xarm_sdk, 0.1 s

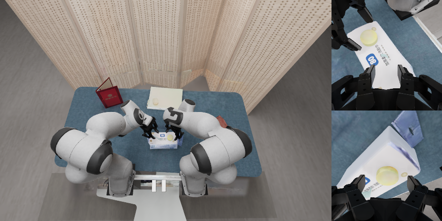R 236 -93 126, -30 30 -90, -70 -71 -1, 73. L 236 22 146, -27 -51 -81, -87 48 -1, 40. Camera -189 -33 1264, 48 -2 -88, 0 -100 2
right.set_servo_cartesian([236.4, -92.5, 125.7, -179.5, 25.2, -44.5])
right.set_gripper_position(725)
left.set_servo_cartesian([235.9, 21.7, 146.5, -179.3, -35.4, -119.4])
left.set_gripper_position(399)

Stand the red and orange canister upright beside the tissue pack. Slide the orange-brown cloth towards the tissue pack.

right.set_servo_cartesian([246.5, -119.1, 155.4, -182.8, 21.9, -54.7])
right.set_gripper_position(401)
left.set_servo_cartesian([239.0, 93.0, 181.7, -180.4, -38.0, -115.3])
left.set_gripper_position(806)
